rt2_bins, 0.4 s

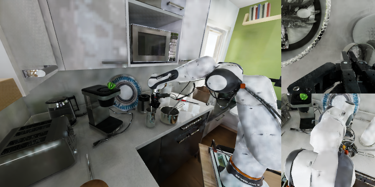R 562 -220 94, -8 20 -98, 48 87 14, 7. Camera 344 536 564, 40 -84 -35, -90 -43 0

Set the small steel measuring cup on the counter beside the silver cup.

0 128 128 110 129 127 128 254
